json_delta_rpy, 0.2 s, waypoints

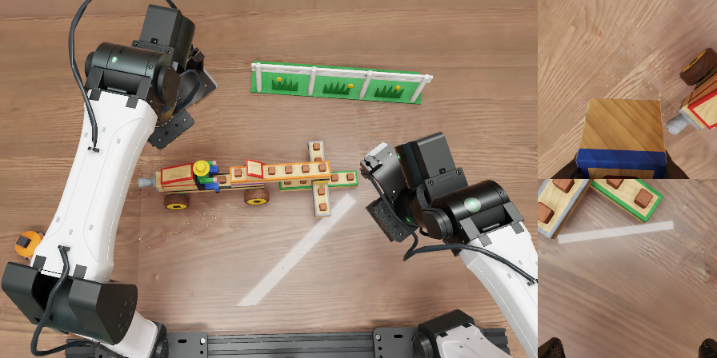R 234 -168 167, 34 12 -93, 59 -80 11, 58. L 355 213 250, 29 22 -93, -70 -61 -36, 31. Camera 20 38 903, 33 -1 -94, -2 -100 0

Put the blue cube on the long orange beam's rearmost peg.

{"right": {"position": {"x": 0.3, "y": 0.3, "z": 0.1}, "rotation": {"roll": 0.1, "pitch": 0.0, "yaw": 0.0}}, "left": {"position": {"x": -4.0, "y": -44.4, "z": -6.9}, "rotation": {"roll": 1.6, "pitch": 5.6, "yaw": -11.1}, "grip": 0.00}}
